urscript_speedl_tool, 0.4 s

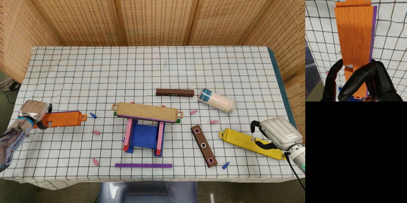R 364 648 123, -49 87 -8, -19 -1 98, 30, tips -22 99 110, -40 125 135, -40 85 90, -52 87 72, -66 87 59. L -455 731 212, 18 97 -15, -3 16 99, 63, tips 20 88 122, 39 139 139, 33 85 81, 45 87 64, 61 89 53. Camera 850, -1 93 38, 100 1 0

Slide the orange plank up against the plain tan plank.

speedl(in_tool([0.000, 0.000, 0.000, 0.00, 0.00, 0.00]), a=5) # right
rq_move(172) # right
set_thumb([0.000, 0.000, 0.000]) # right
set_index([0.000, 0.000, 0.000]) # right
set_middle([0.000, 0.000, 0.000]) # right
set_ring([0.000, 0.000, 0.000]) # right
set_little([0.000, 0.000, 0.000]) # right
speedl(in_tool([-0.173, 0.034, -0.142, 0.01, 0.02, 0.08]), a=5) # left
rq_move(144) # left
set_thumb([0.000, 0.000, 0.000]) # left
set_index([0.000, 0.000, 0.000]) # left
set_middle([0.000, 0.000, 0.000]) # left
set_ring([0.000, 0.000, 0.000]) # left
set_little([0.000, 0.000, 0.000]) # left
